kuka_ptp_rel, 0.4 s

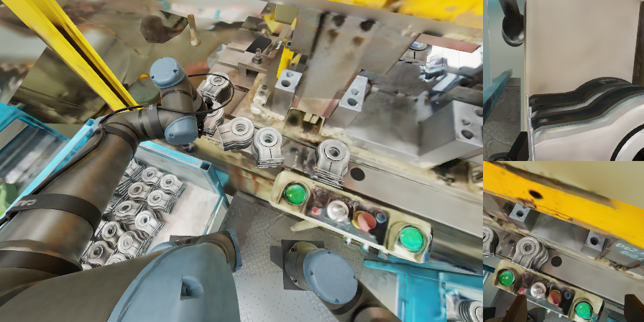R joints -137 -77 -43 -132 110 -45, 154 -448 1013, 47 1 -88, 2 -100 0, 87. L joints -76 -85 -122 -51 81 -59, 492 167 471, 25 -8 -97, 92 -29 26, 83. Camera 71 2 1055, 41 3 -91, 4 -100 -2

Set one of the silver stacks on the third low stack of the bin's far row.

L: PTP_REL {A1 0.00, A2 0.07, A3 -0.01, A4 -0.01, A5 0.04, A6 -0.02}
L: GRIP(28.3)
